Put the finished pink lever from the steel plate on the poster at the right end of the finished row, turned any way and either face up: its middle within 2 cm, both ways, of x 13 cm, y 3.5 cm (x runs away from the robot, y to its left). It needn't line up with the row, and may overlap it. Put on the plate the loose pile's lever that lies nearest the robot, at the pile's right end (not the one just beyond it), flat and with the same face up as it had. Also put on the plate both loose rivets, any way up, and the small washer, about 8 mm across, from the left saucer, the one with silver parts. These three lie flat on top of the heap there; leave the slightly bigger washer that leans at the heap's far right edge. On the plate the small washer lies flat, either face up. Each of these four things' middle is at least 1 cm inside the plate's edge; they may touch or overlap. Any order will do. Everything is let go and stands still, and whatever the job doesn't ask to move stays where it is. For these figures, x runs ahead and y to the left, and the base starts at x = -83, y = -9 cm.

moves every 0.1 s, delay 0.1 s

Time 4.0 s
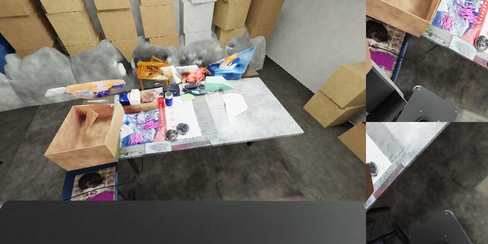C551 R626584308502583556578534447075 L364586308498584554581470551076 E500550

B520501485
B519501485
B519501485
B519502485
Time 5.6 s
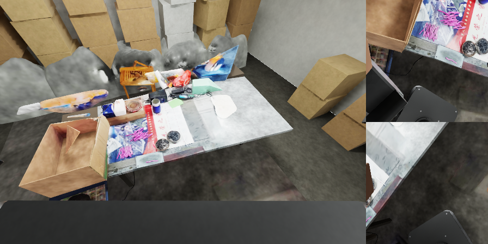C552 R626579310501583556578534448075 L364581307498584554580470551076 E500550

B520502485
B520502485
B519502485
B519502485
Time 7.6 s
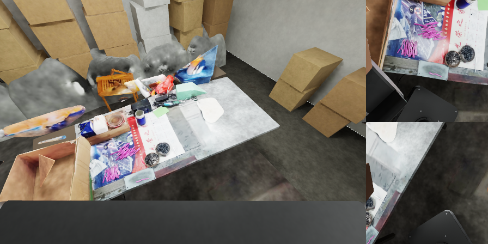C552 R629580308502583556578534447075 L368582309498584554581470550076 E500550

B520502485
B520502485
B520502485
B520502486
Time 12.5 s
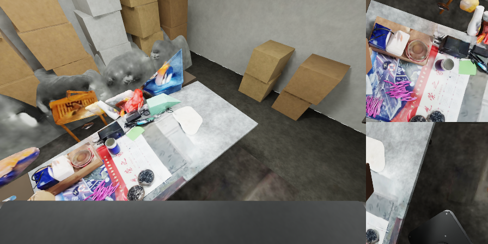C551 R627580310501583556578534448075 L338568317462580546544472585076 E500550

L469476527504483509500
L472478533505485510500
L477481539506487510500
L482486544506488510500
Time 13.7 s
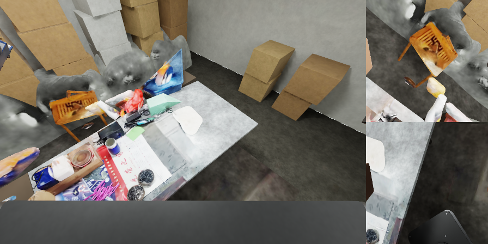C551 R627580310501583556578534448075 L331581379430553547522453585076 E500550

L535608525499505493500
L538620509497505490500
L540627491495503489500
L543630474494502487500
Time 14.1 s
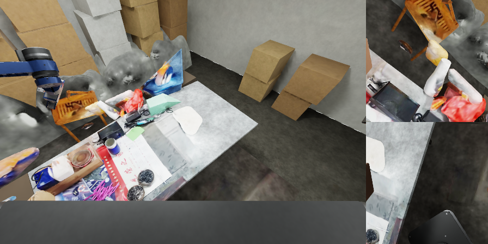C551 R627580310501583556578534448075 L347629388440562551519449584076 E500550

L545631457493500484500
L545627440491498483500
L546619425490497484500
L547609414490495484500
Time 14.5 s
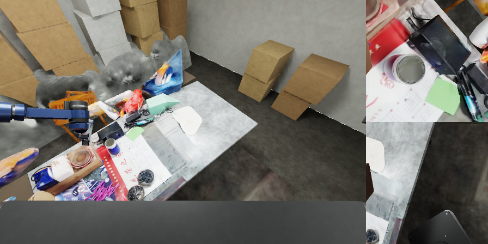C551 R627580310501583556578534448075 L367685368458580543505455589076 E500550

L547597406489493483500
L547584401489492484500
L545571400489492486500
L544559402489492487500
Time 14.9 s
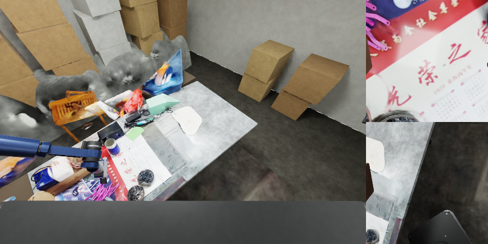C551 R627580310501583556578534448075 L390729322478595523481473594076 E500550

L542546407489491488500
L539535415490491489500
L533526426491492491500
L528518437492494493500
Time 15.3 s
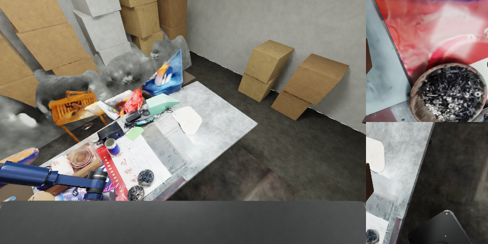C551 R627580310501583556578534448075 L408745285493600506464492593076 E500550

L523512450494495495500
L516507466496496497500
L509503482498498498500
L503501494
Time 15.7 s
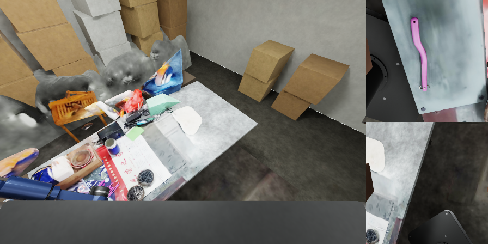C551 R627580310501583556578534448075 L416749269499600499458500591076 E500550

hold
L499500502
L499500502
L499500502
hold
L504503504500500500460
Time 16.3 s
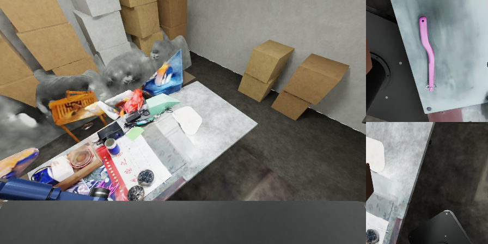C551 R627580310501583556578534448075 L416749268499600499458500591076 E500550

L509505505500500500460
L510505505501500500460
L509504505500499500478
L508503504500499500495
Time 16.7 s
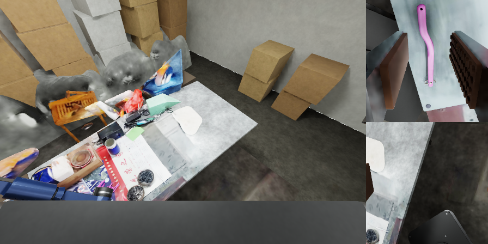C551 R627580310501583556578534448075 L419751270499600499457500590024 E500550

L506505504
L504506502
L503506502
L504505502
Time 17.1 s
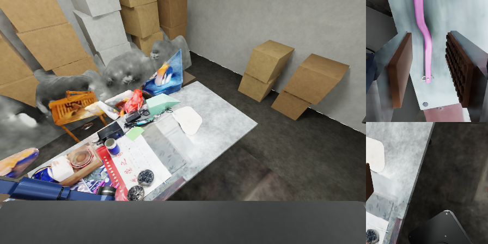C551 R627580310501583556578534448075 L421754272499600500457500590024 E500550

L504505502
L503504502
L502504501
L502503501
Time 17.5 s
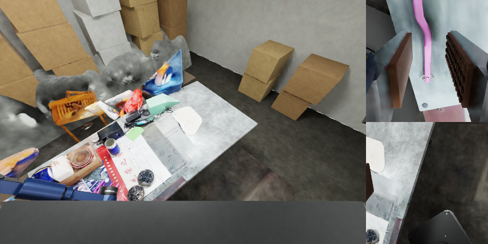C551 R627580310501583556578534448075 L422756272499600500457500590024 E500550

L502503501
L502503501
L501502501
L501502501500499500500
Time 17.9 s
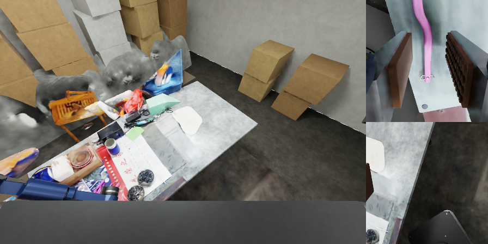C551 R627580310501583556578534448075 L423757273499600500457500590024 E500550

L501502500
L500502500
L500502500
L500502501
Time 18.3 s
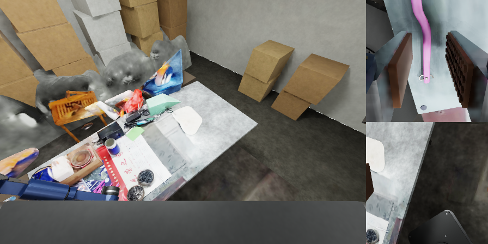C551 R627580310501583556578534448075 L423758273499600500456499590024 E500550

L501502501
L500502500
L500502500
L500502501
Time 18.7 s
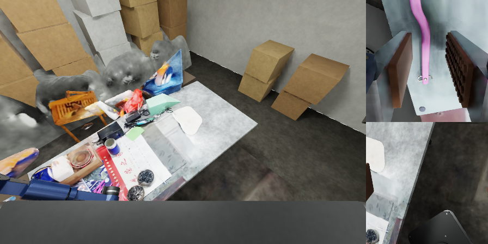C551 R627580310501583556578534448075 L423759273499600500456499590024 E500550

L501502500
L501502500
L500502500
hold
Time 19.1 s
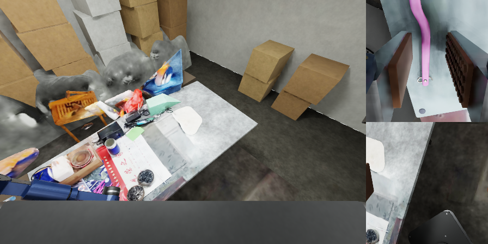C551 R627580310501583556578534448075 L423759273499600500456499590024 E500550

hold
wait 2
L500501500
L501502499
hold
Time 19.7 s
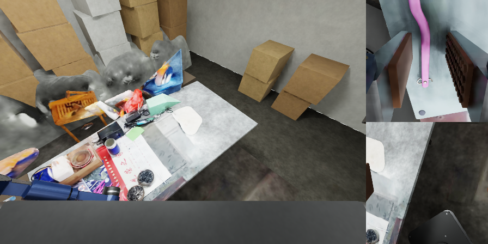C551 R627580310501583556578534448075 L424760273499600500456499590024 E500550

L501501499
L501501499
L501501499
hold
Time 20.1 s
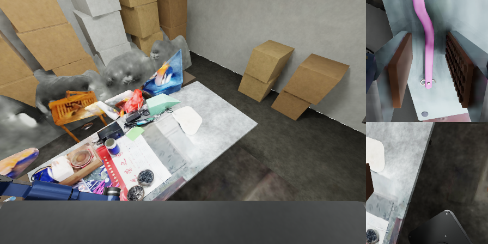C551 R627580310501583556578534448075 L424760273499600500456500590024 E500550

L500501500
hold
hold
L500501500
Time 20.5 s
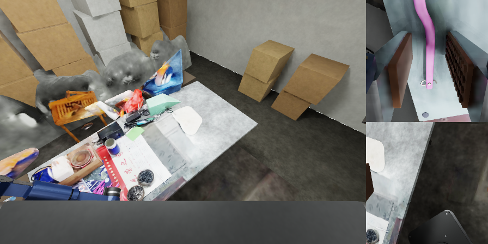C551 R627580310501583556578534448075 L424761273499600500456500590024 E500550

hold
hold
hold
L500501500
hold
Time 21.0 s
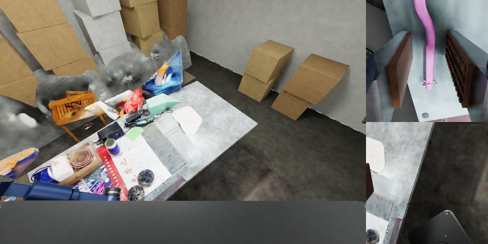C551 R627580310501583556578534448075 L424761273499600500456500590024 E500550

hold
L500501500
hold
hold
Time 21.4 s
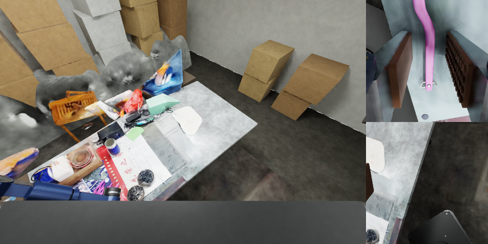C551 R627580310501583556578534448075 L424761273499600500456500590024 E500550

L500501500
hold
hold
hold
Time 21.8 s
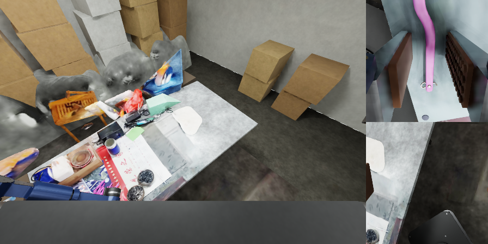C551 R627580310501583556578534448075 L424761273499600500456499590024 E500550

L500501500
hold
L500500500
L500500500
hold
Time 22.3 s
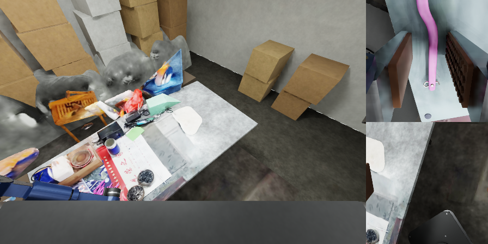C551 R627580310501583556578534448075 L424761272499600500456500590024 E500550

hold
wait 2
L500500500500500500494
L500500500500500500494
L500500500500500500488
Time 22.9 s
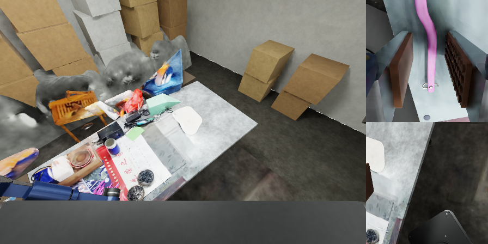C551 R627580310501583556578534448075 L424761272499600500456500590022 E500550

L500500500500500500489
L500500500500500500491
L500500500500500500494
L500500500500500500495
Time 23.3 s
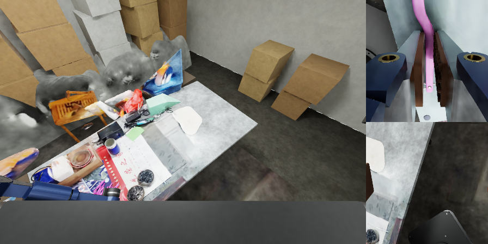C551 R627580310501583556578534448075 L424761272499600500456500590006 E500550

L500500500500500500495
L500500500500500500495
L500499500500500500495
L500493500500500500504
L500487500
L491485501500492500500
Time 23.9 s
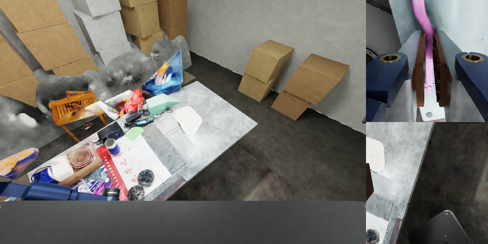C551 R627580310501583556578534448075 L424758271499600500456500590006 E500550

L482485504500483500500
L478486505500482501500
L479486505500482501500
L479486505500482500500
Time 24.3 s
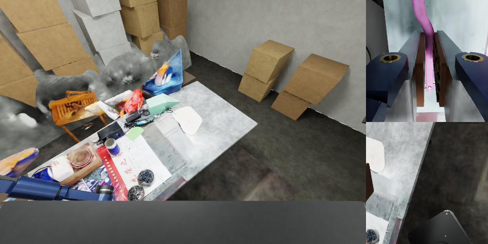C551 R627580310501583556578534448075 L417753273499600500436499577006 E500550

L479487505500482500500
L478487505500482500500
L479487504500482500500
L487493503500490501500
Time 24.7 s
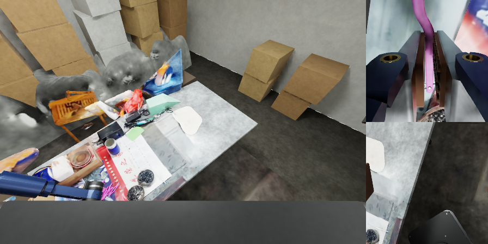C551 R627580310501583556578534448075 L408746275499600499415499552006 E500550

L496498501
hold
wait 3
L495501501500495500500
L489502502500490500500
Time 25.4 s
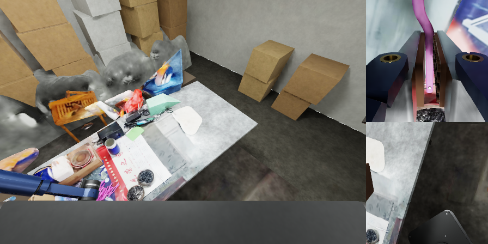C551 R627580310501583556578534448075 L406746275498600499413499549006 E500550

L486502503500489500500
L489501503500492500500
L489501503500492500500
L488502503500490500500
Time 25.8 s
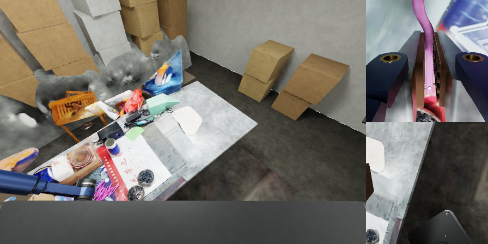C551 R627580310501583556578534448075 L402746277499600499406500534006 E500550

L486502503500489500500
L490501502500492500500
L489502502500492500500
L488503502500490500500
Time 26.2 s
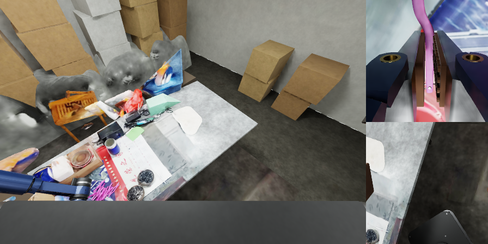C551 R627580310501583556578534448075 L398747278499600499403500522006 E500550

L486503503500489501500
L490502502500492500500
L490502502500492500500
L487503503500490500500
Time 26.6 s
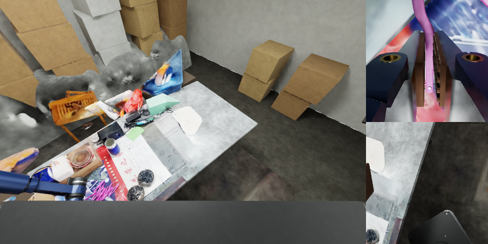C551 R627580310501583556578534448075 L392748279499600499400499506006 E500550

L487504503500489500500
L490503502500492501500
L490503502500493500500
L488505502500489500500
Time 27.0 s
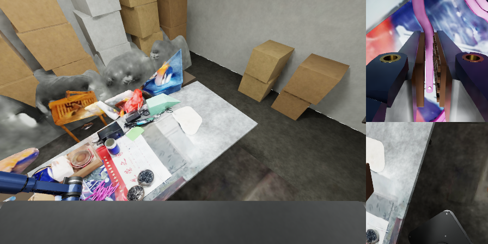C551 R627580310501583556578534448075 L388750280500600499400500492006 E500550

L486505503500488501500
L491503502500493500500
L491505502500493500500
L489507502500489500500
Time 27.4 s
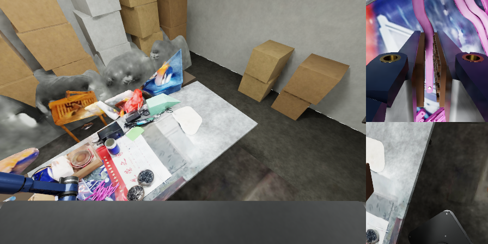C551 R627580310501583556578534448075 L383752281499600499403499477006 E500550

L488507503500488500500
L492505502500492500500
L493507501500492500500
L493510501500490500500
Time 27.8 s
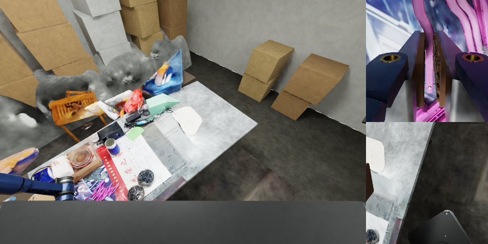C551 R627580310501583556578534448075 L379755282500600499407499462006 E500550

L492511501500489500500
L494508501500492500500
L497508500500496501500
L499510500500496500500
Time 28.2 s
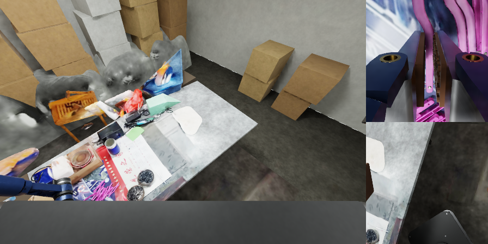C551 R627580310501583556578534448075 L376759283499600499413499452006 E500550

L500507500
L499504499
L500502500500500500514
L500501500500500500511
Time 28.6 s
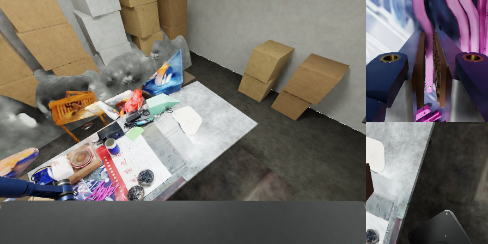C551 R627580310501583556578534448075 L376761283500600499414499449007 E500550

L500500500500500500508
hold
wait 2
L500495500
L500490500
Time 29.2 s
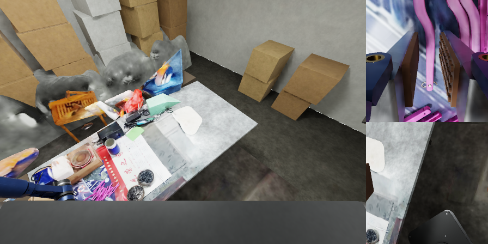C551 R627580310501583556578534448075 L377761282500600498414499449015 E500550

L501490506500508500531
L503491512500516500531
L505489516500517500521
L505488519500516500505
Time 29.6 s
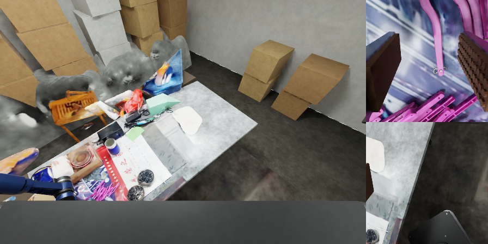C551 R627580310501583556578534448075 L378756286500600498406499467045 E500550

L505488521501516500500
L505487520501517500500
L506487520500517500500
L505487520500516500500
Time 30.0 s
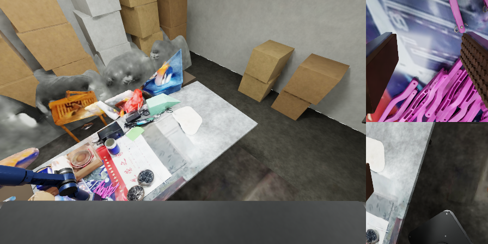C551 R627580310501583556578534448075 L380752294499600499401499490045 E500550

L505488520500516500500
L505488520500517500500
L506487521500517500500
L505487521500516500500
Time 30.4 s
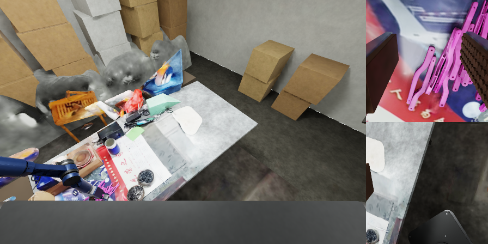C551 R627580310501583556578534448075 L382746303499600498402499520045 E500550

L505490517501516500500
L504492513501517500500
L502495507500509500500
L500499502
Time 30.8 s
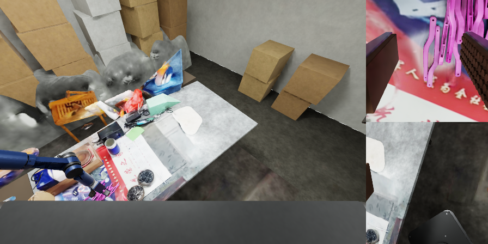C551 R627580310501583556578534448075 L383743308499600499408499540045 E500550

hold
hold
L504503503500500500494
L509506506500500500494
L510507506500500500488
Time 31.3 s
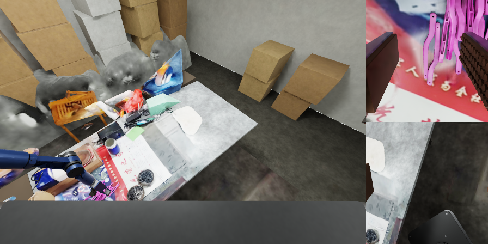C551 R627580310501583556578534448075 L385744310499600499408499540040 E500550

L510507506500500500488
L508505504500500500488
L507506503500500500488
L506510504500500500492
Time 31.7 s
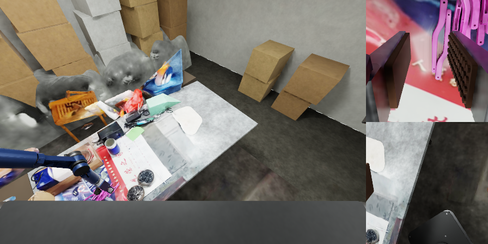C551 R627580310501583556578534448075 L388746312499600499408499540025 E500550

L507511504
L506509503
L506508503
L504508502
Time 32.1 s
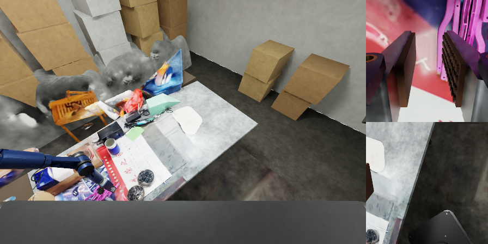C551 R627580310501583556578534448075 L391751313499600499408499540019 E500550

L503508501
L502508501
L501507500
L501506500
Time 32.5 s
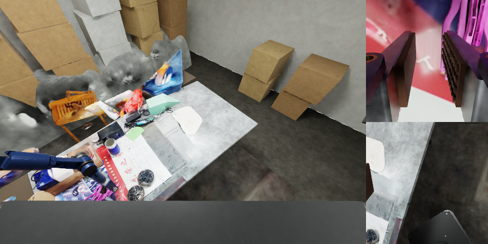C551 R627580310501583557578534448075 L392753314499600499408499540019 E500550

L501505501
L502505500
L502504500
L501504500
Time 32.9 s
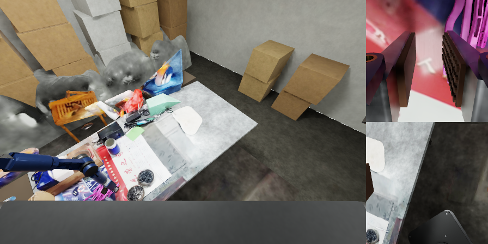C551 R627580310501583557578534448075 L392756315499600499408499540019 E500550

L501504500
L501502500
L500502500
L500503500
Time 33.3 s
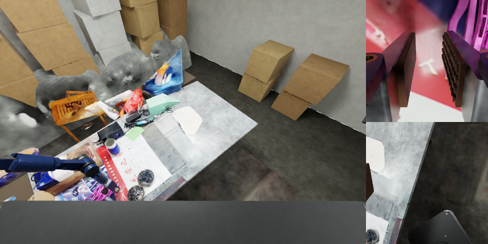C551 R627580310501583556578534448075 L392757315499600499408499540019 E500550

L500503499
L501502499
L500502500
L500502500
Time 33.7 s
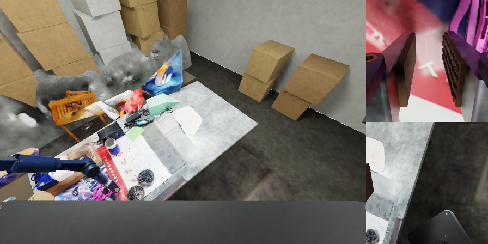C551 R627580310501583556578534448075 L393758315499600499408499540019 E500550

L500502500
L500503500
L500503500
L500502500
